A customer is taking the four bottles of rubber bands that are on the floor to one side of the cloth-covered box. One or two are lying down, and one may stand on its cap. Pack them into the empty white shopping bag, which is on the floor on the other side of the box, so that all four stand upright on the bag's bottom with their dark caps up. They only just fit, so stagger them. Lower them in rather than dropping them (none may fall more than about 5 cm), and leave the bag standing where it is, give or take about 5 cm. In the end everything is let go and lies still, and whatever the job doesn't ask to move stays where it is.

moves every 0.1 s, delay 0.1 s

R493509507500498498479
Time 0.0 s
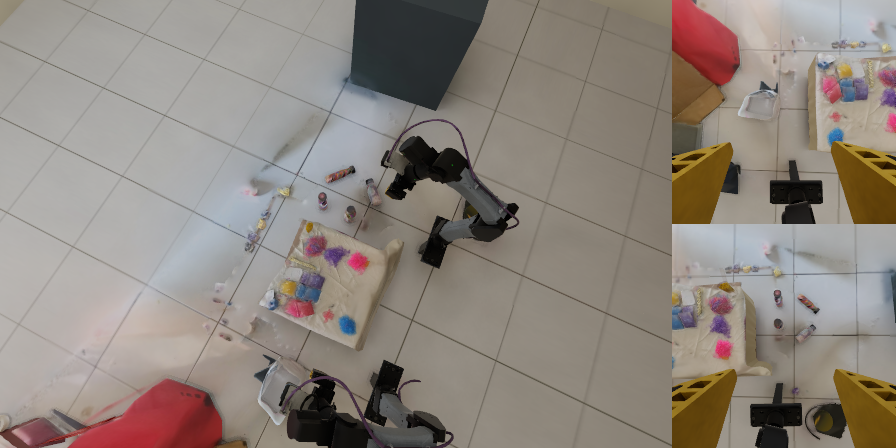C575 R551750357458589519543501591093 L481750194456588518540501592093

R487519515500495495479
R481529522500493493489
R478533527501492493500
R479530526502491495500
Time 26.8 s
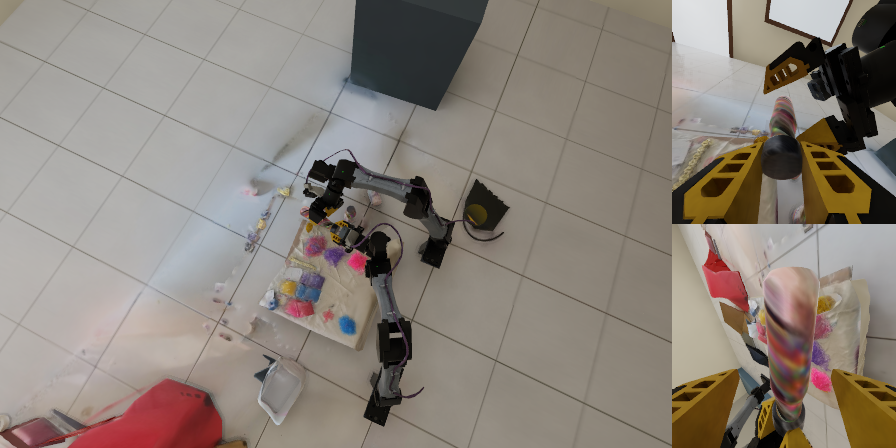C575 R489782330463572442547569555090 L502779322416514552547472584030

L500497501
L500497501
L500497500
L500497500
L500497501
R504495506 L500497501
R507489511 L500497501
R511482517 L494504491500500499490
R514478523501500500500 L489510482
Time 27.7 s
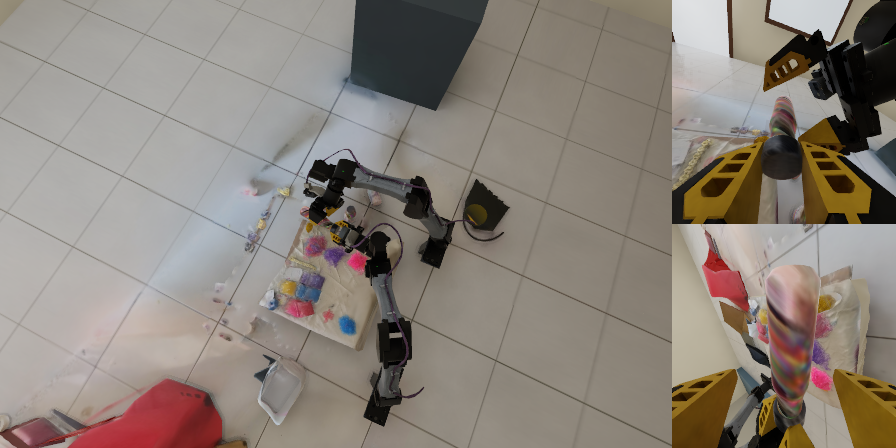C575 R490780330463572442547569556092 L501780322416515552547473584030

R519490528501502496500 L480506472497500497490
R522505527501503492500 L474485468499500496490
R521516522501502490500 L476460472504500496490
R520522521502503490500 L478446471505501495490
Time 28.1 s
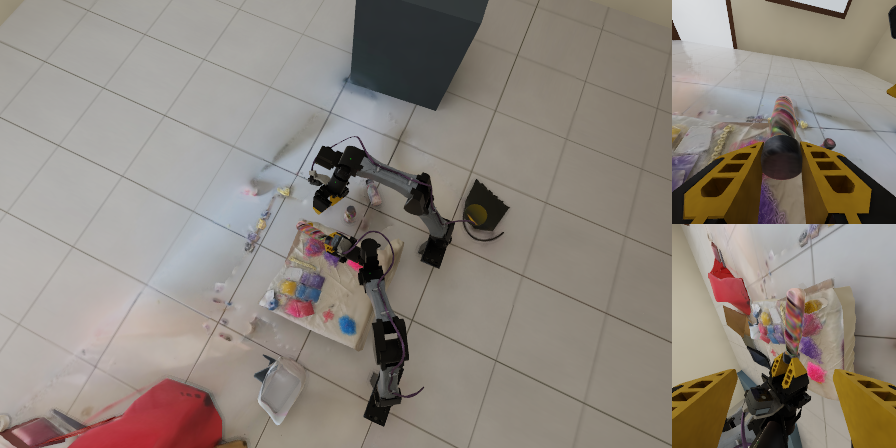C575 R494774339460573444548568555092 L495794313416526548546484587030

R519527521503503490500 L480448470504501494490
R520532523504504489500 L480459466500501492490
R515522519505503492500 L487471474500501494490
R514519519506503494500 L488476472499500493490
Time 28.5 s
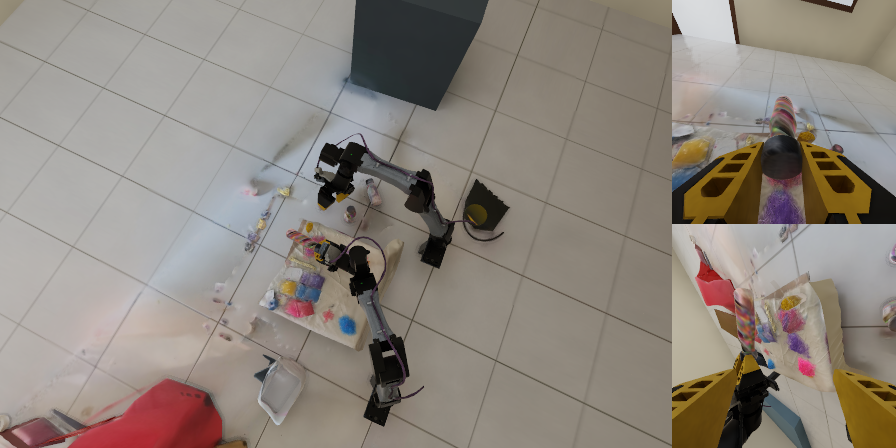C575 R499781344465576446557563553092 L486784303418531547545484588030

R514519519507503495500 L488477470498501493490
R517523522507504494500 L484473464498500492490
R512512520507503497500 L487469471501499494490
R511508520508503499500 L487467469501499495490
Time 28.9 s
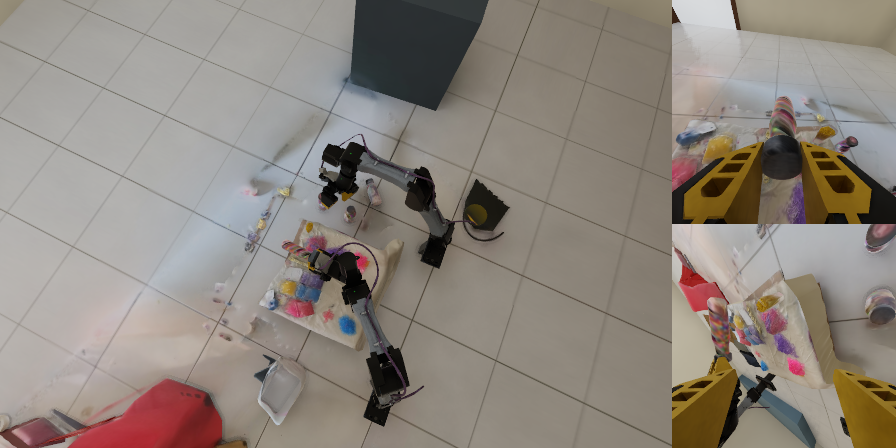C575 R504790349471580448565556551092 L479784293421543543543489590030

R512509520509503499500 L489470468500500494490
R516515521509504497500 L486471462499500493490
R512510519508503498500 L490472470501499495490
R511511520508503498500 L489473468500499495490
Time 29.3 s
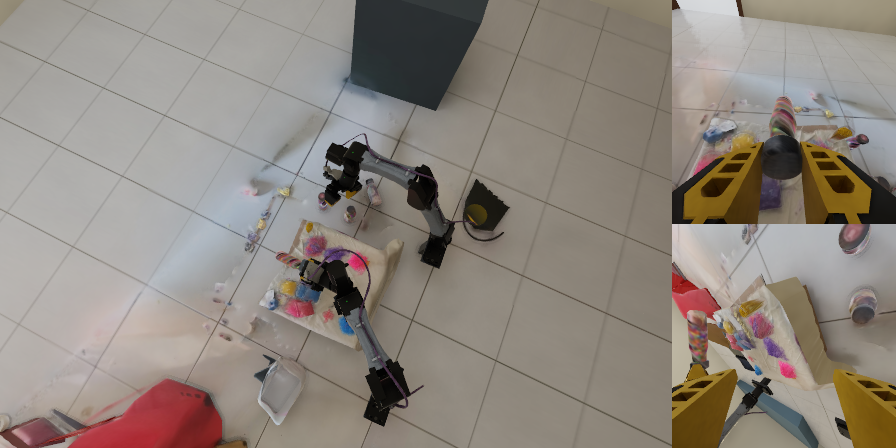C575 R507794352472583452568553551092 L474782285423550540541490591030

R512512521509503497500 L491475467498500495490
R515517521509504496500 L489474461497501494490
R513511518508503497500 L492471470500500497490
R513511519508504497500 L492469468500500497490
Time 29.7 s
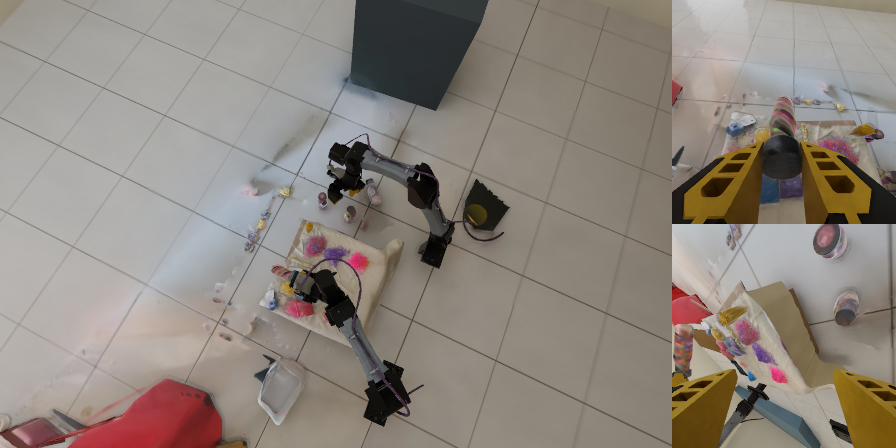C575 R510800356475586455572548551092 L469782274427559535538493592030

R513512520508504497500 L493471468499501496490
R516516522509505496500 L491471462498501495490
R513511518508505497500 L493469471
R513511519508505496500 L493466471501500498490
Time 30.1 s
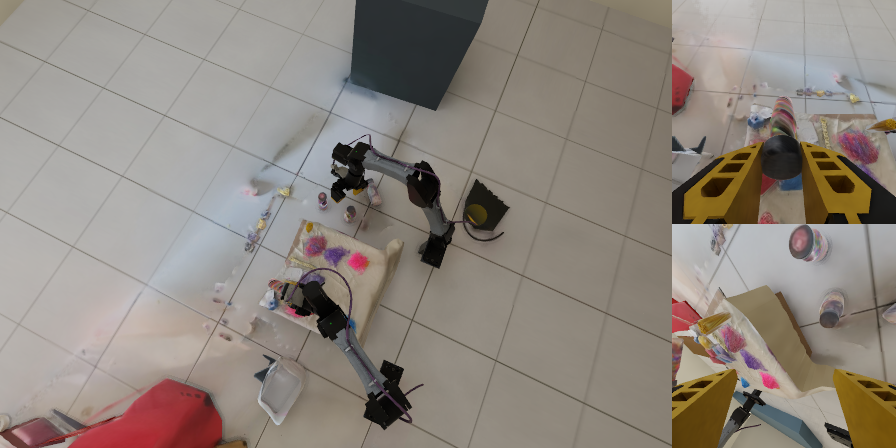C575 R514806360477588459575543550092 L465783263432567529536496593030

R513512519508505496500 L493465471501501498490
R517515521509506495500 L491465465500501497490
R515512518507505496500 L493464472
R515512519508506496500 L494466471501500499490
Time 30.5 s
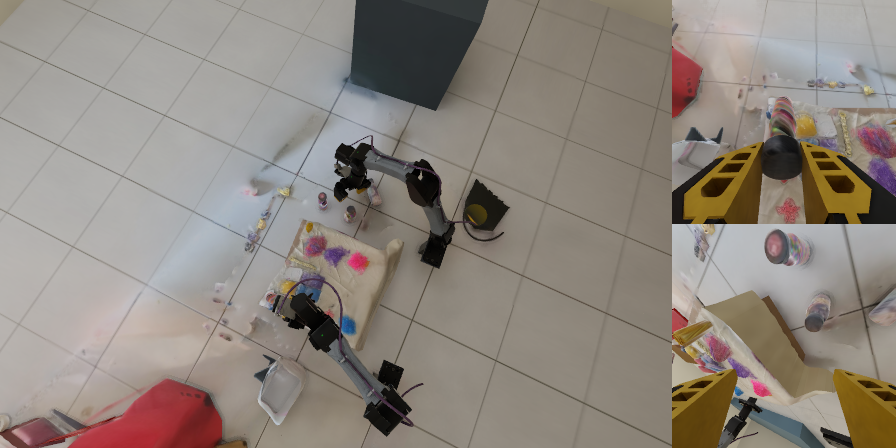C575 R518812363480590462579538549092 L461783252437574524534498594030

R514512520508506496500 L496469470500501498490
R518518520508506495500 L494470465499501496490
R514512518508505496500 L495469472
R515514518508506496500 L496471471500500499490
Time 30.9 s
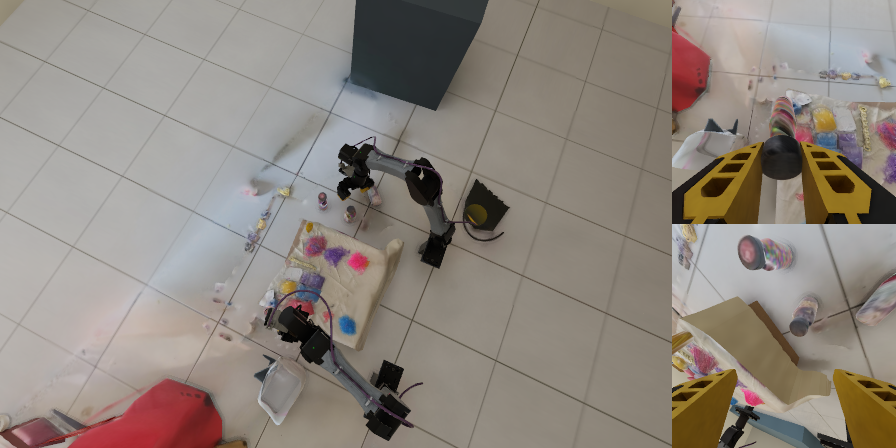C575 R522817366482592466582533547092 L457783241443580519532501595030

R515515519508506495500 L498474470500501498490
R518519520508507494500 L496475464499500496490
R515513518508506495500 L496473472
R516516518508506495500 L497476471500500498490
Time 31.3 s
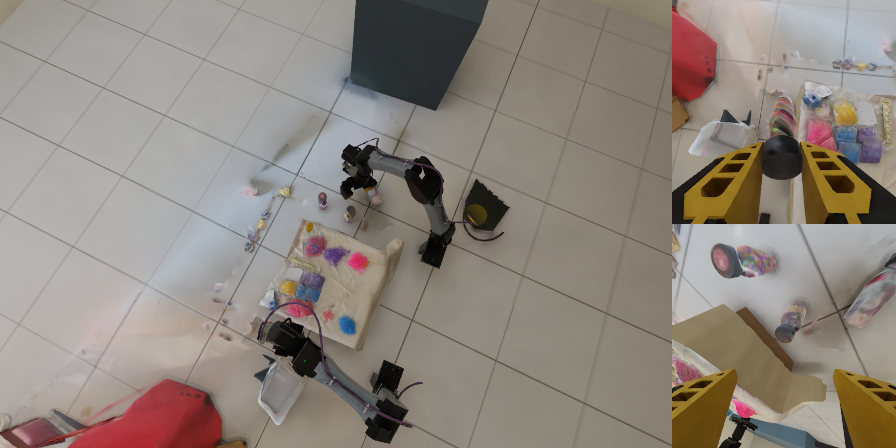C575 R525823370484594471585529545092 L455784229450585514530502595030

R517519519508506494500 L499483470499501496490
R520523520508506493500 L498487465498501494490
R516518518507505494500 L497486474499501496490
R518521517507506494500 L498491474498501495490
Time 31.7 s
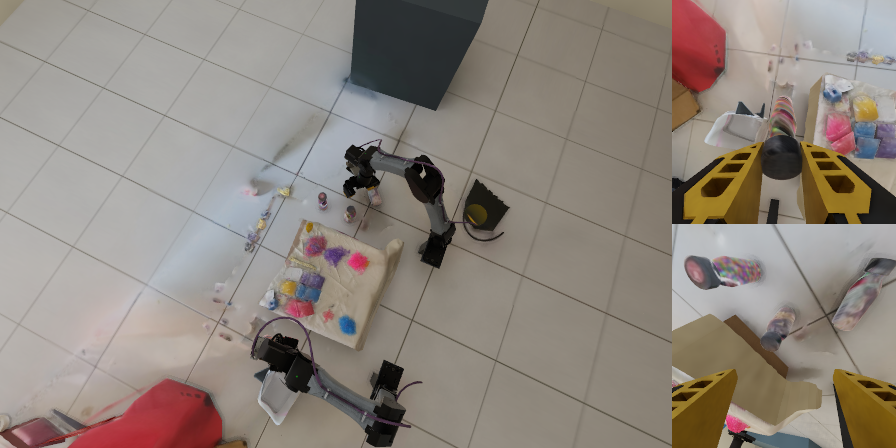C575 R529827373485596476587524543092 L453783218455589510527503596030

R520525517507506493500 L499498473498502493490
R524530517507507492500 L498504467497501490490
R519524515506506493500 L499501474498500492490
R520526516506506492500 L500502475498501492490
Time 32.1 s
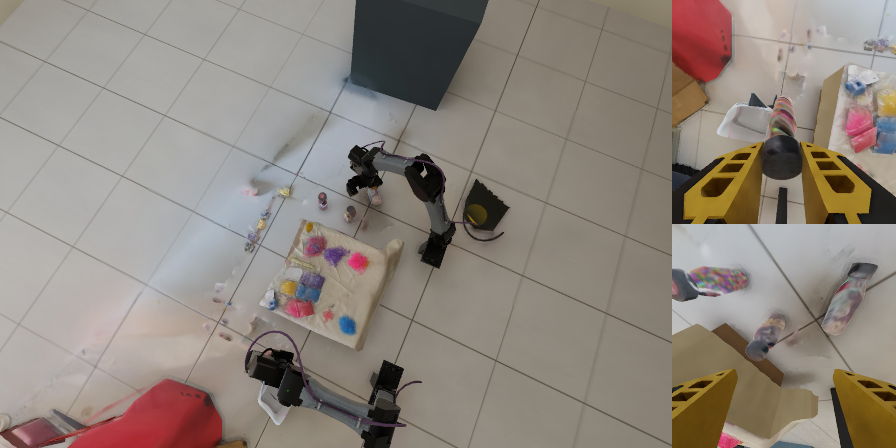C575 R533832376487597480589520540092 L451786207463593506525504597030

R521529515506507492500 L501503474499502491490
R526535516506508491500 L500506469499501490490
R523529512505506491500 L500502475499500493490
R523528514506506492500 L502505476499501492490
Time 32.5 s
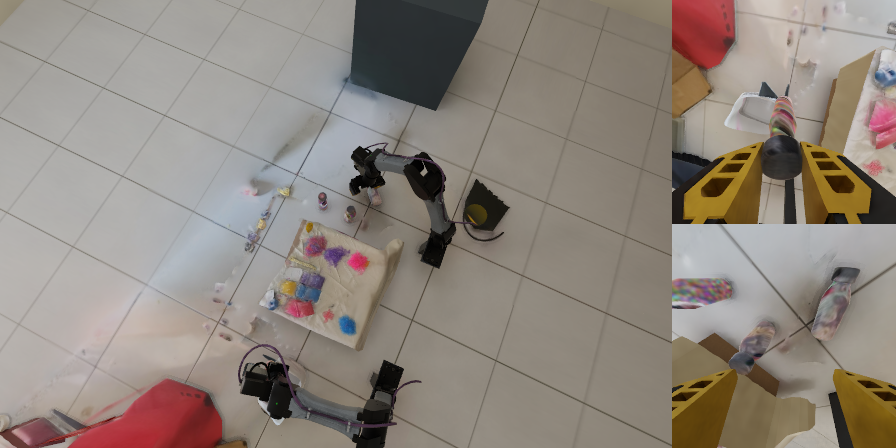C575 R537838379489598485592515536092 L450790197472596502524504597030

R523528515507507492500 L503507477500501491490
R526531515507507491500 L501510474500501490490
R524527513506507492500 L502507478501500492490
R522524511506506492500 L501508486501500495490
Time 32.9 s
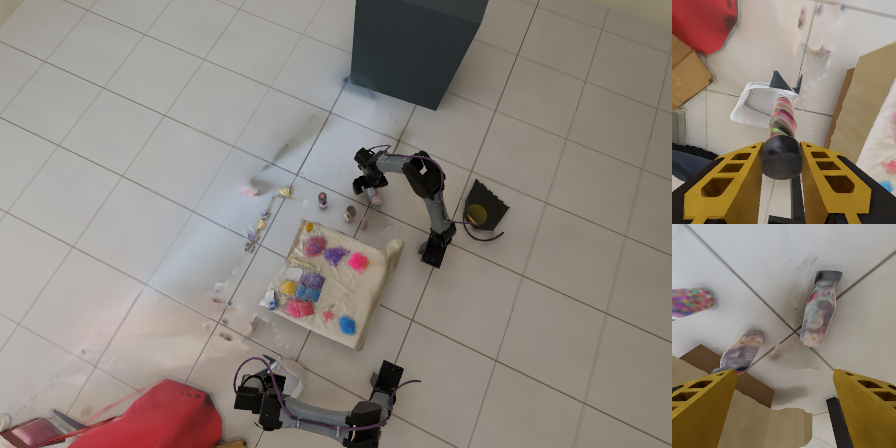C575 R542844383493599490594510532092 L449797186482598500522504597030

R520521510506505493500 L500507496
R520520509505505493500 L498509499501501499490
R520520508504505493500 L498512500501500498490
R519519507504505493500 L497512500
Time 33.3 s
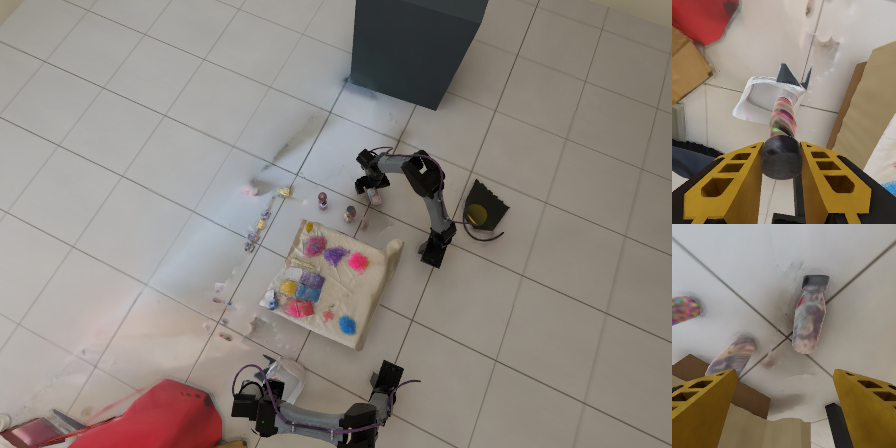C575 R545847384494600494595507530092 L449800184485599500522503597030

R518517506503505493500 L497510499
R517516505503504493500 L497508498
R517515504503504493500 L497507499
R518515504503504493500 L497507499502499500490
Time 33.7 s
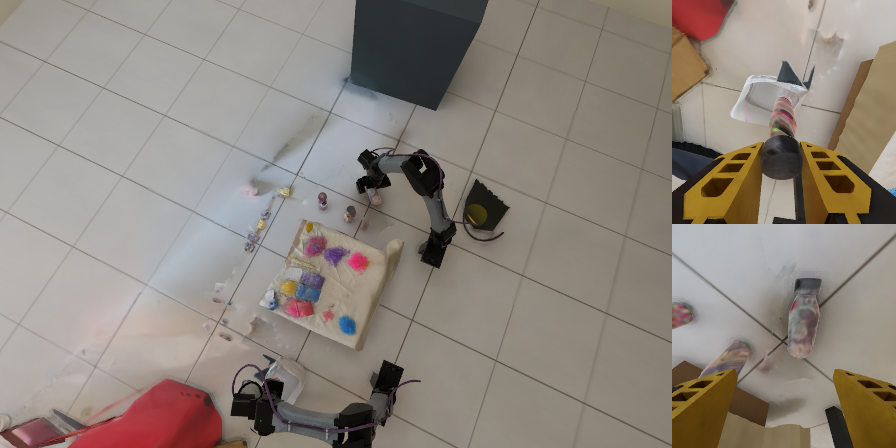C575 R546849385495600495596506529092 L448803183486599500522503598030

R518515503502504493500 L497508500
R516514503502504494500 L498505500
R515513502502503494500 L499502501
R514512501501503494500 L500500502
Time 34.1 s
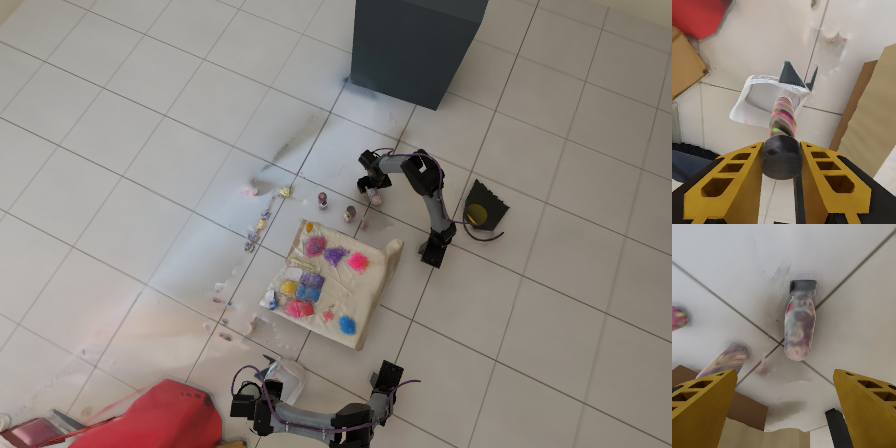C575 R547850386496600497596505528092 L448805182487599500521503598030

R514511501501503494500 L500499503
R514511501501503494500 L500499503
R513510501501503494500 L501500503
R514510501501503494500 L501499503
R514510501501502494500 L501500503
R514510501501502494500 L501500503
R514510501501502494500 L501499503
R514510501501502494500 L501499502
R514510501501502494500 L501499503
R512509501501502495500 L501499503
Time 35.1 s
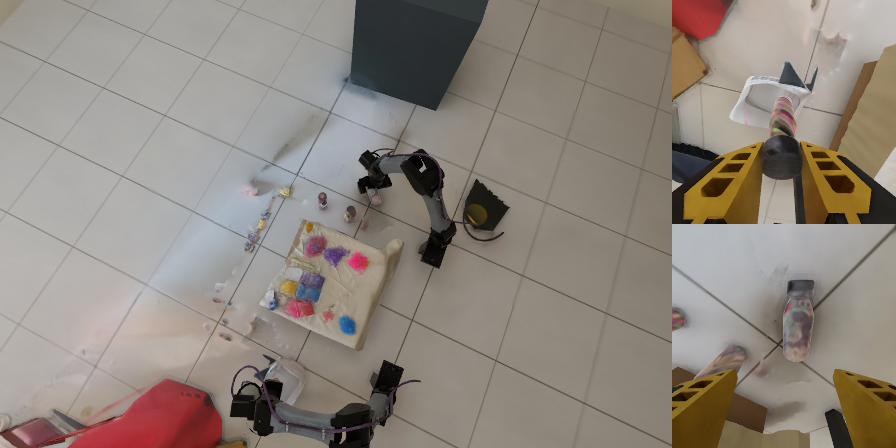C575 R548851386497600497596503527092 L447805182486599500521503598030

R508506500501502496500 L501499503
R503502501 L501499502
L501499502
L501499502
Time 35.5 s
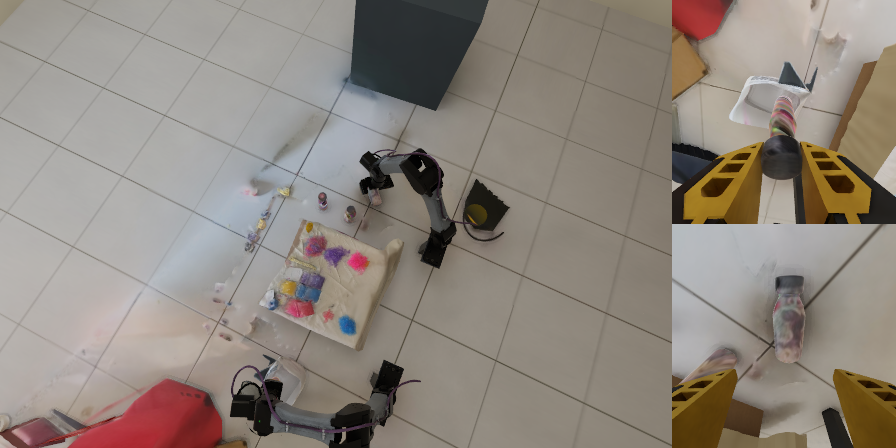C575 R550853386501600498597500526092 L447805182486599500521502598030

L501499502
L500499502
hold
hold
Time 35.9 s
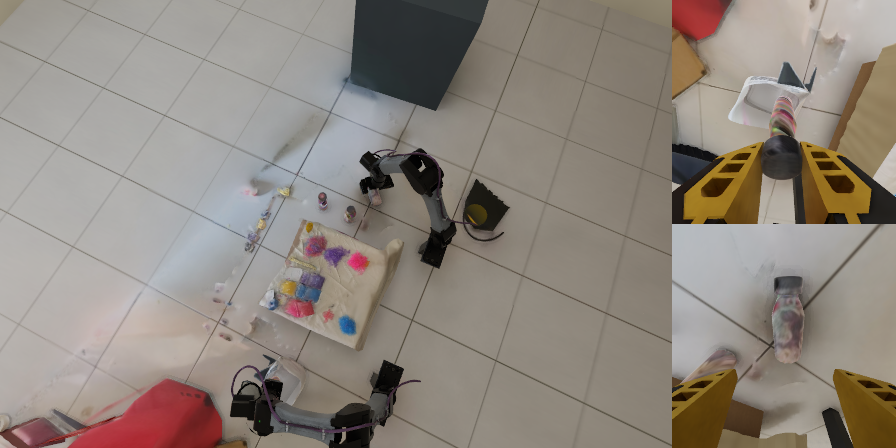C575 R551853386501600498597499525092 L447805182487599501521502598030

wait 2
R500503500 L498501501
R501506500 L496503501500500501490
R501508500 L494505500
R502509500 L492507500500500502490
R502507500 L493506500
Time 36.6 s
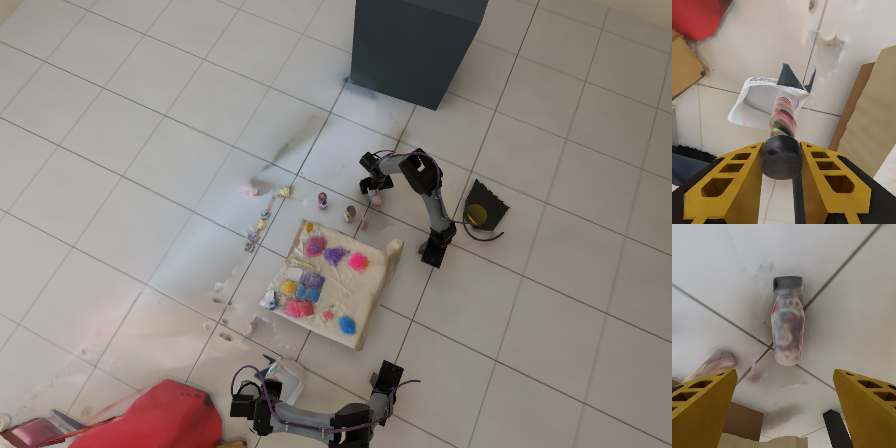C575 R551855386501600498597499525092 L447806183486599501521502598030

R502507500 L495507500
R502507501 L498508500500500499490
R503509501 L500511500
R504510500 L500512500500500497490
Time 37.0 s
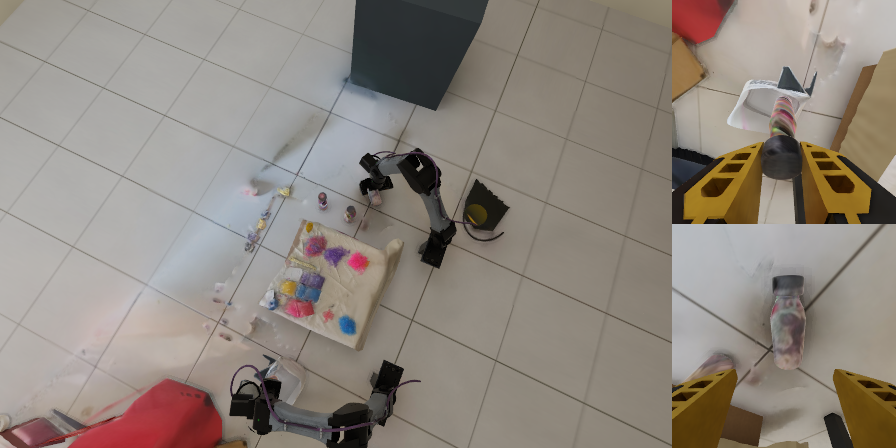C575 R551857386501600498597499525092 L446808183486599501521502598030

R504510500 L500511500500500497490
R504509501 L500511500
R503509502 L500509500499500497490
R503506502 L500506500
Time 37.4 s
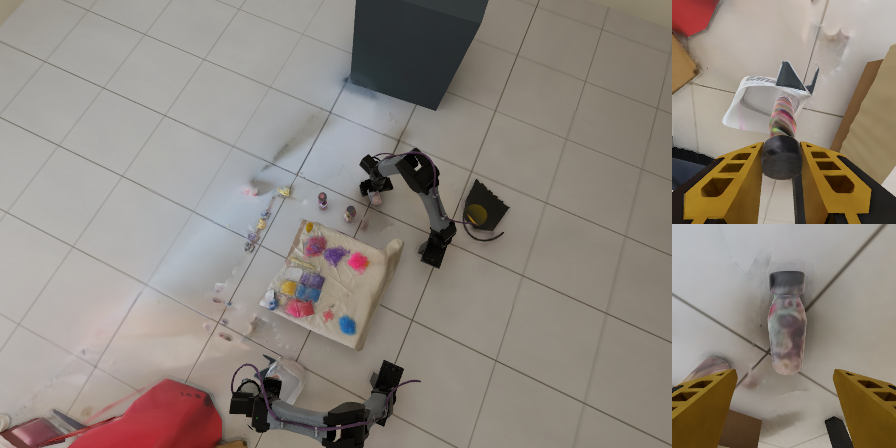C575 R551860386502600498597499525092 L446811183489599501521501598030

R503507501 L500507500
R503507501 L500507500499500498490
R503509501 L501508499
R504510501 L501510500499500497490
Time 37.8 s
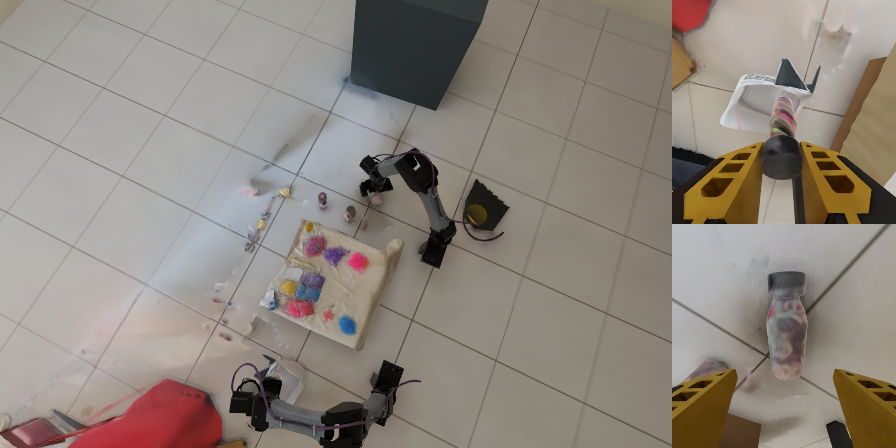C575 R551862386501600498597499524092 L446813183491600501521501598030

R503510501 L501510500499500497490
R503509501 L502511500499500496490
R502509502 L502510499499500497490
R502506502 L501506500
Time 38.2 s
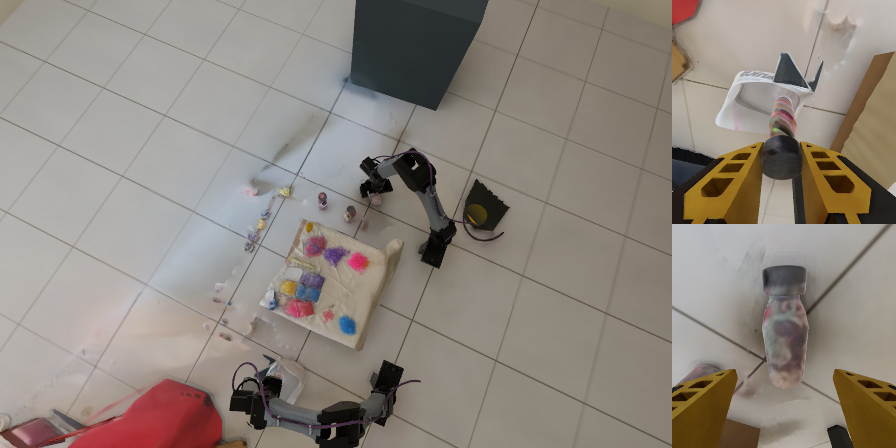C575 R552865386502600498597499524092 L447817183494600501521500598030

R502506502 L500505500
R501506502 L499507501
R501508502 L500510502500500498490
R501509502 L501513502
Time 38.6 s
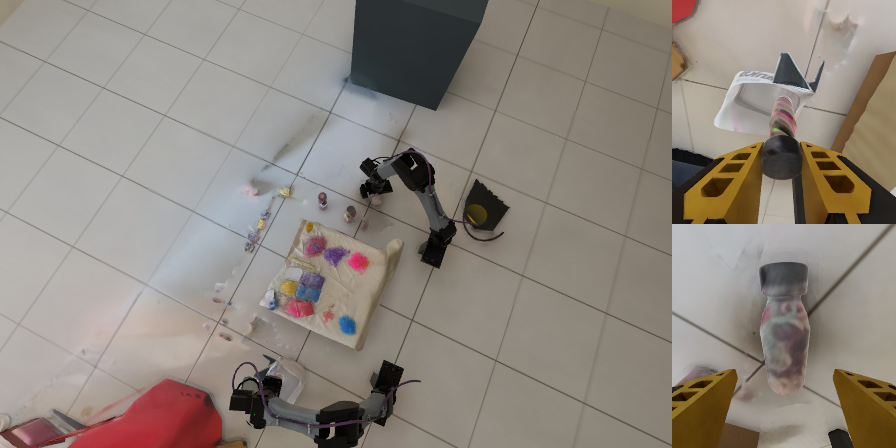C575 R552867386502600498597499524092 L447818183494600501521500598030

R501509502 L501513502
R500508504 L501512503
R499508504 L501511504
R499508505 L501511504
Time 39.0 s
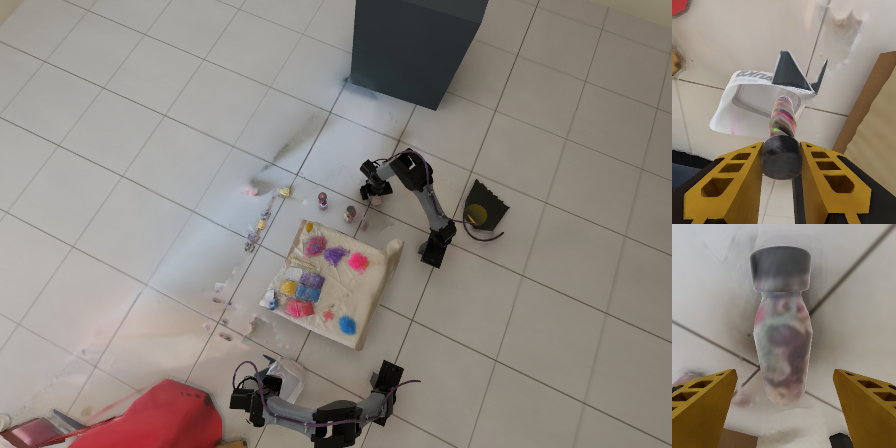C575 R553871385502600497597499524092 L446821183495600501521500598030

R499508505 L501512503500499498490
R498507506 L501512504
R497507507 L501513504
R497507508 L501512505
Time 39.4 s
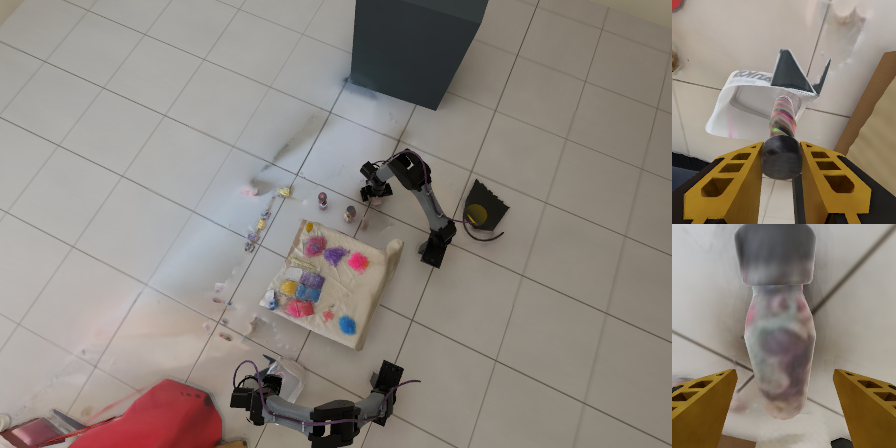C575 R553874384503600497597498524092 L446824183496600501521500598030

R496504508 L501509505
R495501509 L502509505500499498490
R495498509 L502510506
R495497509 L503512506
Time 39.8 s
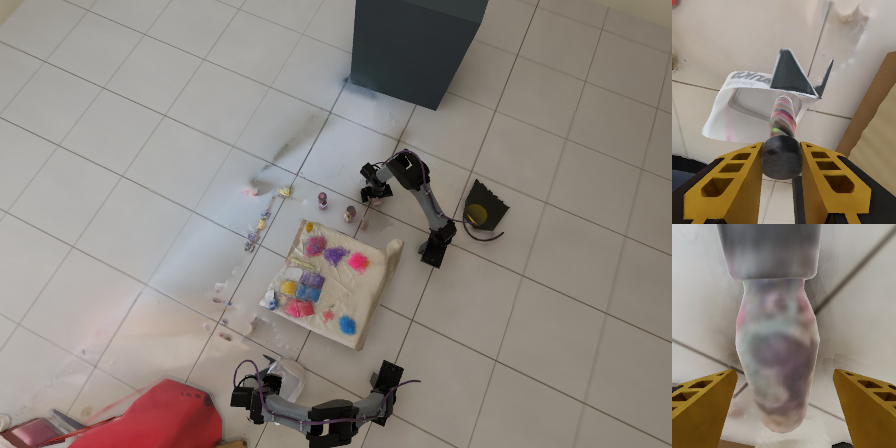C575 R554876384503600497597498524092 L446826183496600501521500598030

R496498508 L503512507
R496498508 L503512507
R496498508 L502512507
R496498508 L502513507500499498490
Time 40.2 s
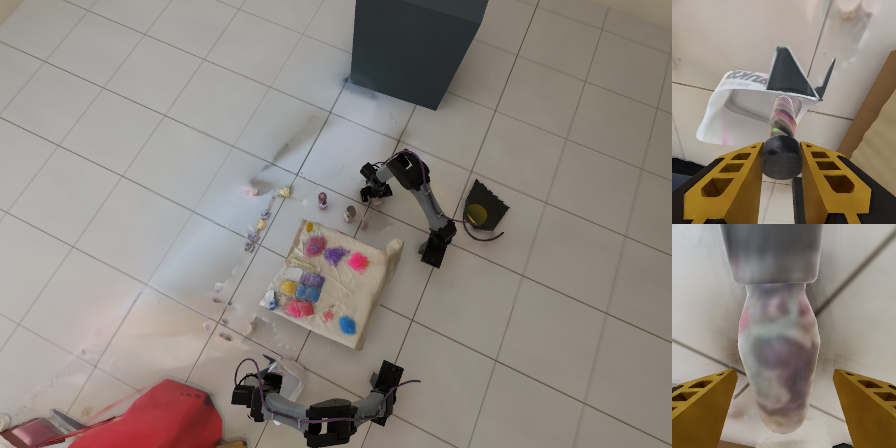C575 R553876384503600497597498524092 L446829184496600501521500598030

R496497508 L503513507
R497498506 L503513507
R499498504 L503512506
R499498504 L503512506
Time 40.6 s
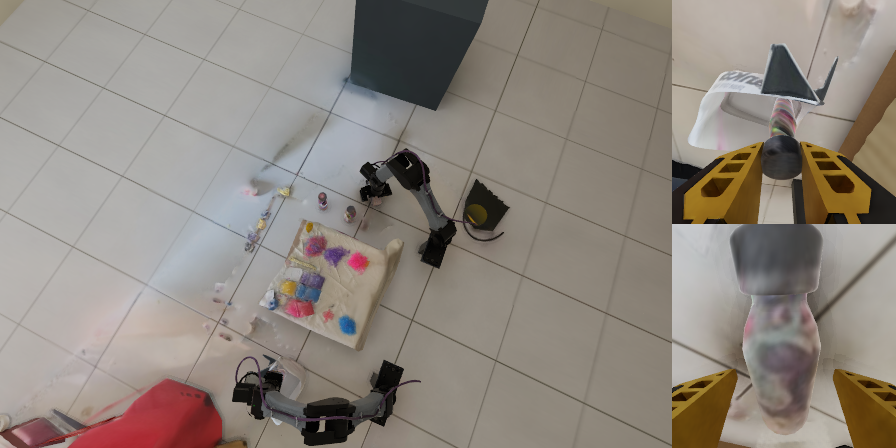C575 R553876385502600498597499524092 L446832184497600501522500598030

R499498504 L503512506
R499498504 L503513507500499498490
R499498504 L503513506
R499498504 L503513506
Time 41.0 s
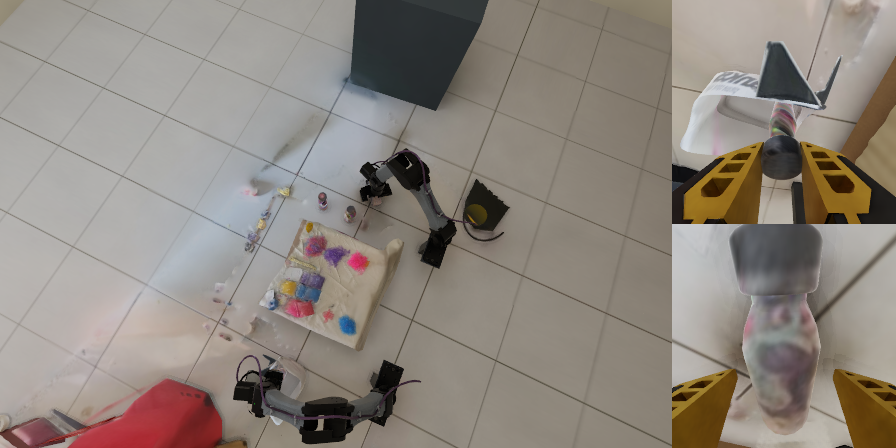C575 R553876385502600498597499524092 L446835185497600501522500598030

R498499504 L504512505
R498499503 L503513505
R498499502 L504513504
L503513504
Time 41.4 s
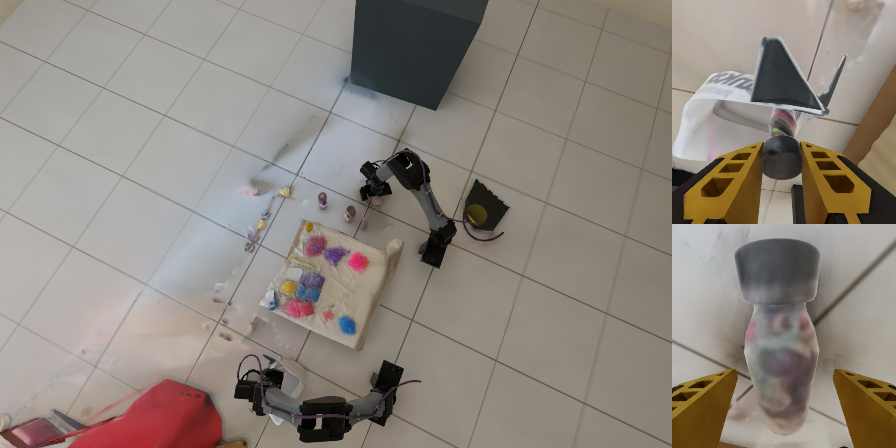C575 R553876386501600498597499524092 L446838185497600501522500598030

L504513504
L503513504
L504513504
L503513504
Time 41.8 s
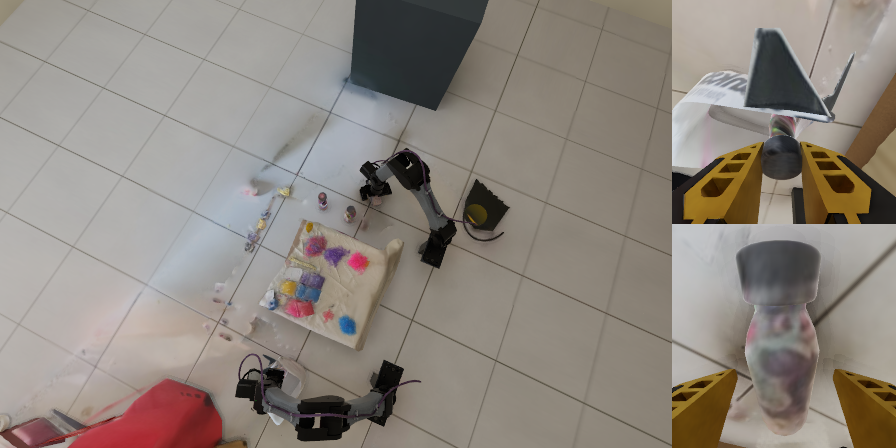C575 R552875386501600498597499525092 L446841185497600501522500598030

L503513504
L503513504
L503515504
L503518504
L503520504
L503523504
L503523504
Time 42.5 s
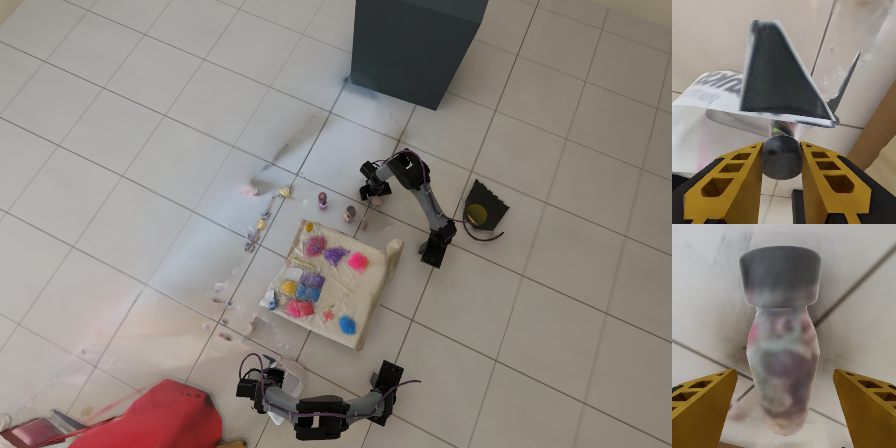C575 R552875387501600498597499525092 L446843185497600501522499598030

L504524504
L504525504
L504528504
R500500500 L500500500500500500490
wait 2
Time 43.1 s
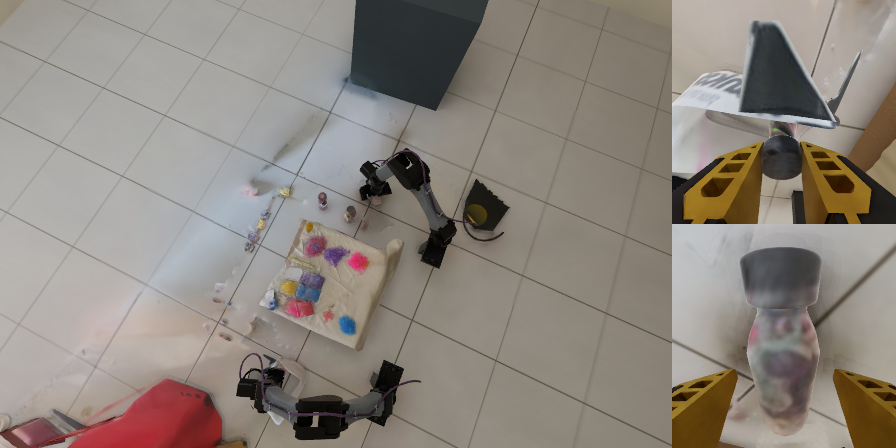C575 R552875387501600499597499525092 L446843185497600501522499598030

hold
R501501499 L501501502
R501500499 L501501502
R501501498500500500460 L500501501500500500515
R502501498500500500460 L501501501500500500515
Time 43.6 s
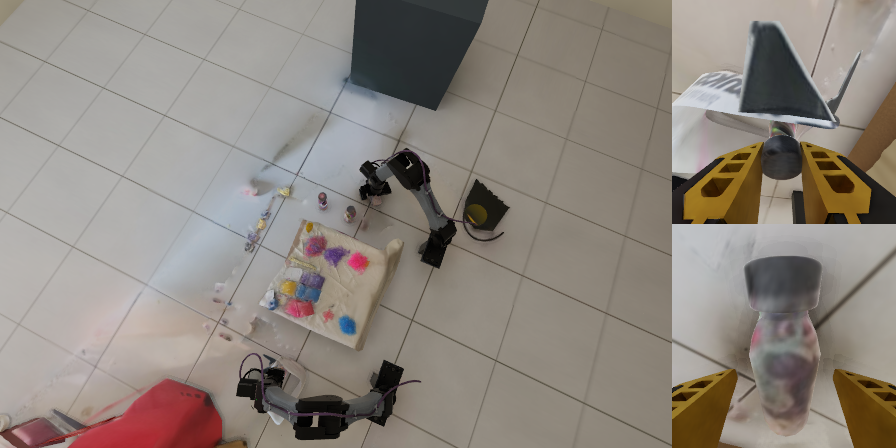C575 R552875387501600499597499525082 L446843185497600501522499598030

R502501498499500500460 L501501501500500500513
R502501498499500500460 L502501502
R502501498499500500460 L503501502
R502501498500500500460 L503501501
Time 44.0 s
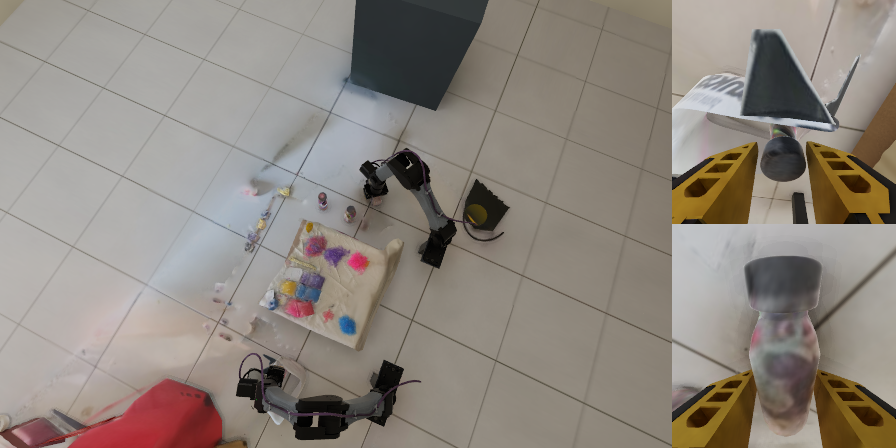C575 R552875387501600499597499525049 L445843185496600501522500598043

R502501498499500500460 L503501501
R501501498 L503501501
R501501498 L503501501
R501501498 L503492502
R501501498 L503482501
R501501498 L502468504
R501501498 L503456506501500498500
R501488498 L504443518504499498500
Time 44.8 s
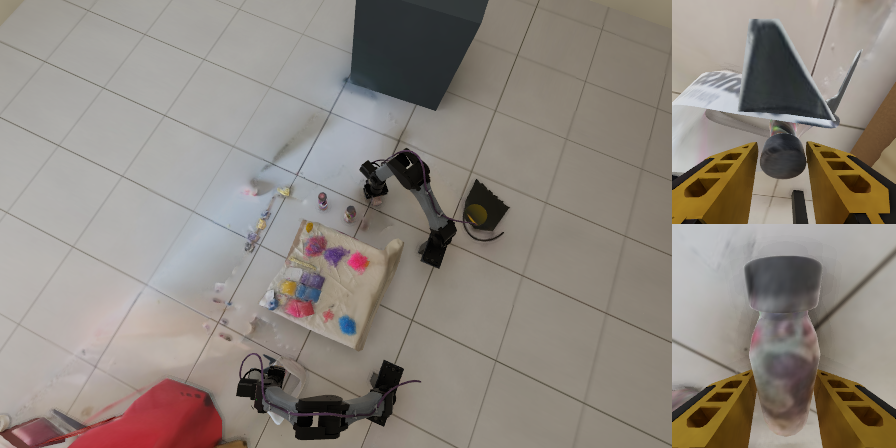C575 R552875387501600499597499525049 L446843185499600501522499598043

R501475498 L504434530507499499500
R497457496501497499490 L511436541510499498500
R493439495504494500490 L519442547511498495500
R485432496508488501490 L523450545511497493500
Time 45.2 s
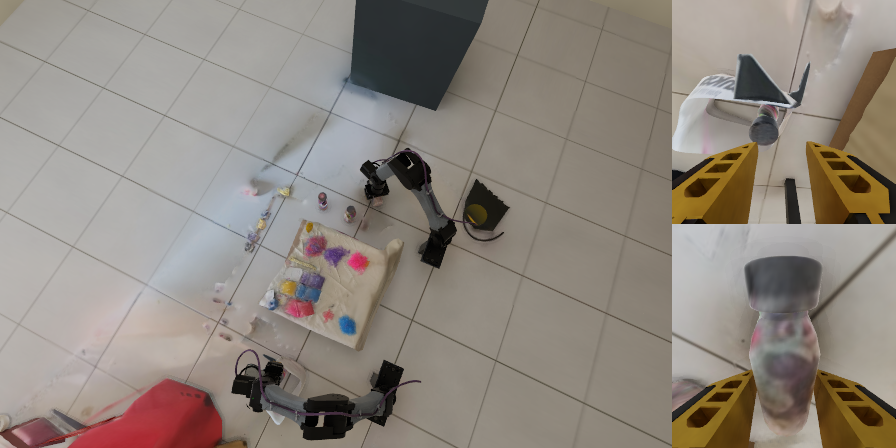C575 R553871386503600497597498526049 L446830193499600507523493597043

R481436494511484501490 L524454543511496492500
R484452490510484500490 L520459534509496493500
R488460486509484498490 L519459534509496494500
R490461486510484498490 L519458536509496494500
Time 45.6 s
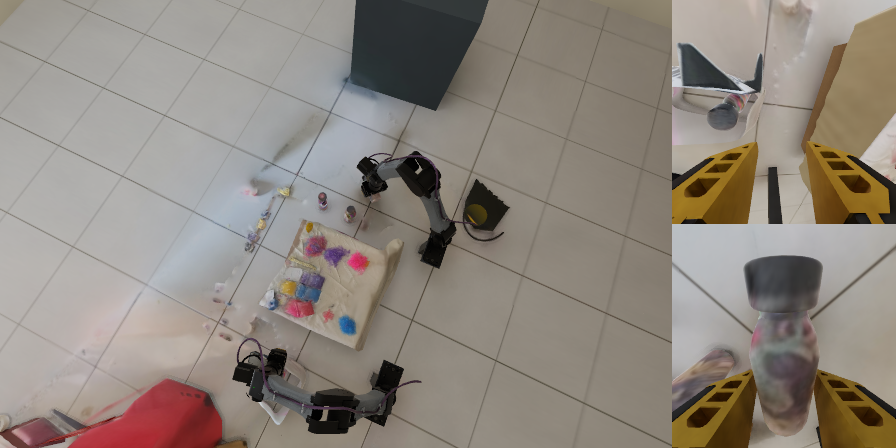C575 R547855384500600505592498539049 L452823205507598517522482596043

R490463490511486499490 L518459533508497495500
R487459490512484501490 L519458536508497495500
R485457490514483502490 L520457537508497495500
R488461491513485502490 L519460533508497495500
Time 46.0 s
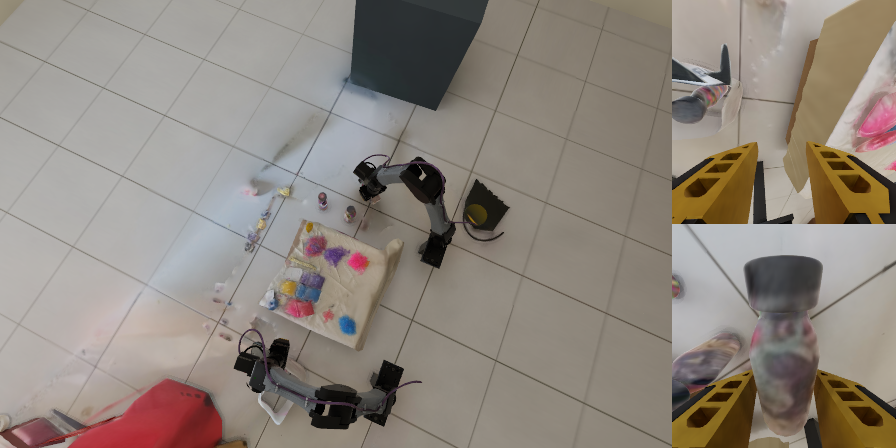C575 R544847380500599512585494552049 L456817216512596523520475595043

R486459490513485502490 L520459535508497494500
R486458489514484502490 L521459536509497494500
R488461490513486502490 L519461532508497494500
R488459487513485503490 L522462535508497494500
